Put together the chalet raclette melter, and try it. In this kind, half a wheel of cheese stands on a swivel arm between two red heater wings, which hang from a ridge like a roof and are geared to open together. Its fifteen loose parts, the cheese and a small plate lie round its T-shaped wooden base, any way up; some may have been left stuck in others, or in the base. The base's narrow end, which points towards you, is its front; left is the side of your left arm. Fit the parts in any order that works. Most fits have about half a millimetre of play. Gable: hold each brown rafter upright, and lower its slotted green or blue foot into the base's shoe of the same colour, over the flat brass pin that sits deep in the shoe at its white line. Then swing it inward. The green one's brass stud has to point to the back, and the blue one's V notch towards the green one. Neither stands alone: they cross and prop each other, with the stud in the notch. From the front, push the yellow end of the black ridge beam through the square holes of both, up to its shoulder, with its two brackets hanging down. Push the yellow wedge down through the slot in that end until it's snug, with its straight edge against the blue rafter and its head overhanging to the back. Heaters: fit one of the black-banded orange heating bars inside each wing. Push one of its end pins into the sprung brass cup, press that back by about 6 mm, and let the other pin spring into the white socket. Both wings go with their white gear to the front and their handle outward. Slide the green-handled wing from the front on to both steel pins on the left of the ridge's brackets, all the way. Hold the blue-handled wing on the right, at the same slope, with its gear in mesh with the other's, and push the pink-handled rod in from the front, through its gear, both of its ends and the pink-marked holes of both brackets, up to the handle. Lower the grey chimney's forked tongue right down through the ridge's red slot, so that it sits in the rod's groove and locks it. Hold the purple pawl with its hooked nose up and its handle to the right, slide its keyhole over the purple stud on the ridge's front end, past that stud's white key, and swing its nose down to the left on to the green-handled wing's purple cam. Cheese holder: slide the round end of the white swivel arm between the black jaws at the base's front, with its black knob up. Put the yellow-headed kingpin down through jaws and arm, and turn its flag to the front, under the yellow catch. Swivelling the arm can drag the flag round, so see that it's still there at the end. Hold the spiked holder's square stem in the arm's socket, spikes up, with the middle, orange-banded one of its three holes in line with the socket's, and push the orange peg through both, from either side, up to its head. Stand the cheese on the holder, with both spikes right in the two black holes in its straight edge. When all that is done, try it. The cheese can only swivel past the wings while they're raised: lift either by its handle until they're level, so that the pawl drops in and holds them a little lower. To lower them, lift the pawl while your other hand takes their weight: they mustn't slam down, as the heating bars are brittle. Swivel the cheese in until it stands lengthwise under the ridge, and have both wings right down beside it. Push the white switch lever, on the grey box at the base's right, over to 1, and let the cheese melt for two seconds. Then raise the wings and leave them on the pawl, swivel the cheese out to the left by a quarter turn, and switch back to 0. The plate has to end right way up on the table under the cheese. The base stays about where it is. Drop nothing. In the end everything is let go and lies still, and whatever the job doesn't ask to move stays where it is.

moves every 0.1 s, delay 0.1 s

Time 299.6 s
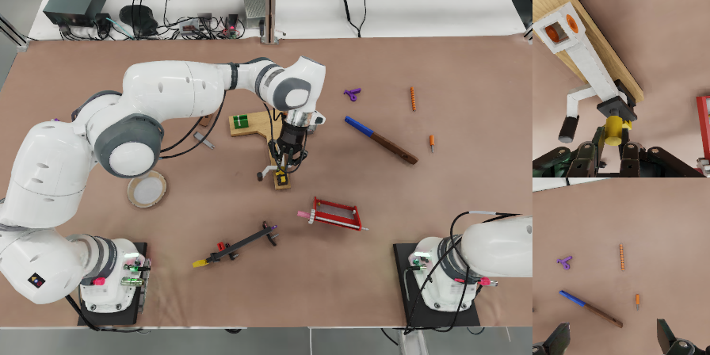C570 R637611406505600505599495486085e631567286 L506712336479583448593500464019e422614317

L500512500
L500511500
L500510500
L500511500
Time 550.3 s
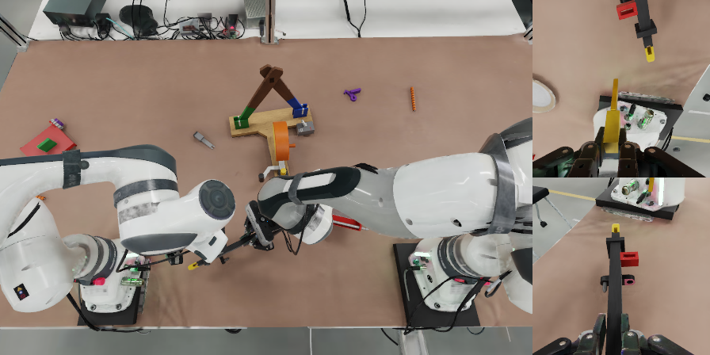C570 R474714277436570469456500590016e583580272 L425680272447584492517501401014e361565251

L490486546503519502490
L490484548503519501490
L490483550503520501490
L490484546503519501490
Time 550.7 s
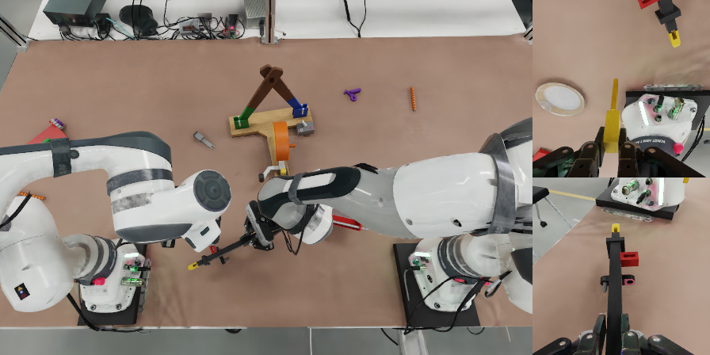C570 R474714277436570469456500590016e583580272 L423677285446584502498501400014e359565250

L489484547503519501490
L489484549503521502490
L490486546504519501490
L491486548504520501490
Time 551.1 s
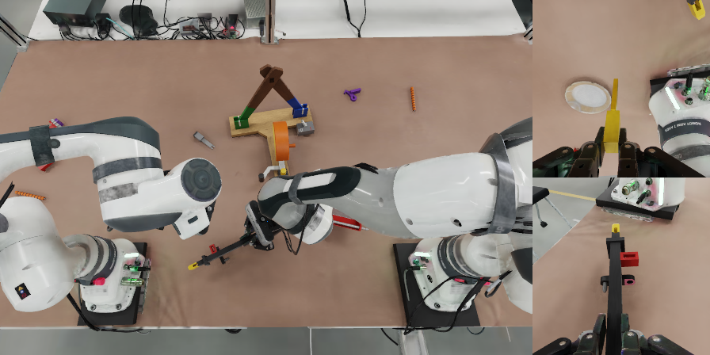C570 R475714277436570469456500590016e583580272 L420673296447584512480501402014e355566249

L492486551504521500490
L494488548504519499490
L494488549503520499490
L494487552503521499490
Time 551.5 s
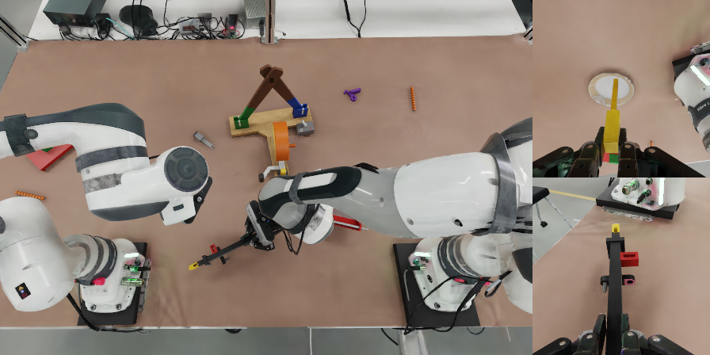C570 R475714277436570469456500590016e583580272 L417669308450584521462501407014e351567247

L495488548504520499490
L495487549504520499490
L494486550504522500490
L495487546504520500490
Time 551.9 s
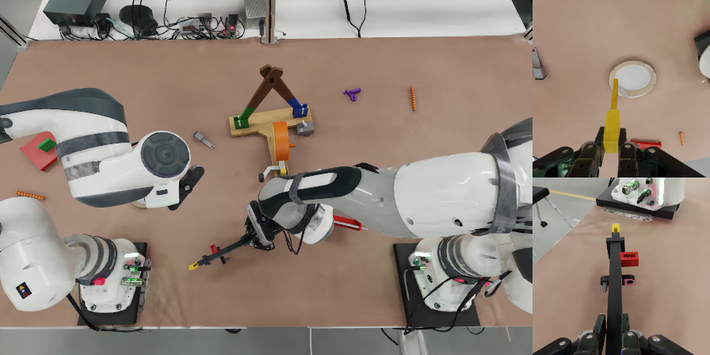C570 R475714277436570469456500590016e583580272 L414665320455584530446501416014e346569245

R499489501 L495486548504520500490
R499479501 L495485550504521500490
R498473500 L495486546504520500490
R498461500499501500490 L495486547504521500490
